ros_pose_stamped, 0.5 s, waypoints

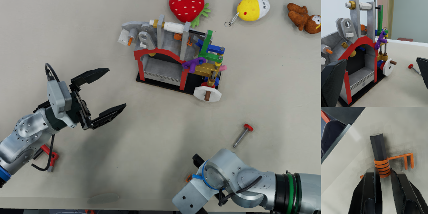R 140 -138 19, -6 8 -99, 72 69 1, 16. L 306 53 179, 46 -88 11, -89 -46 1, 81. Camera 80 -42 663, 36 0 -93, 0 -100 0
right_pose: {position: {x: 0.1402, y: -0.1378, z: 0.0185}, orientation: {x: -0.391, y: -0.919, z: -0.026, w: 0.046}}
right_gripper: {position: 0.0164}
left_pose: {position: {x: 0.3064, y: 0.0533, z: 0.1789}, orientation: {x: 0.571, y: -0.345, z: 0.635, w: 0.390}}
left_gripper: {position: 0.0813}

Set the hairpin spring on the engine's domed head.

right_pose: {position: {x: 0.1485, y: -0.1331, z: 0.0505}, orientation: {x: -0.407, y: -0.911, z: -0.051, w: 0.048}}
right_gripper: {position: 0.0000}
left_pose: {position: {x: 0.3065, y: 0.0534, z: 0.1791}, orientation: {x: 0.571, y: -0.345, z: 0.635, w: 0.390}}
left_gripper: {position: 0.0820}
